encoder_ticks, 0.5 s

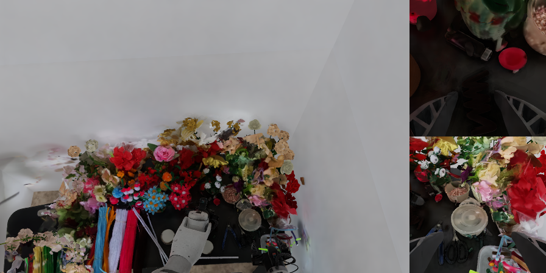R joints -138 -77 88 -109 6 4 -1, 255 -213 173, 81 9 -58, 14 -99 3, 82. L joints 74 -100 -75 -40 1 26 6, 436 21 20, 48 -14 -87, -26 -97 1, 46. Camera 28 1 1495, 47 0 -88, -5 -100 -2
477,1177,3046,809,2115,2091,2032,82,2894,907,1192,1599,2062,2347,2119,46

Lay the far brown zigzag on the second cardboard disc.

477,1177,3046,809,2115,2091,2032,82,2879,903,1188,1639,2059,2325,2120,20
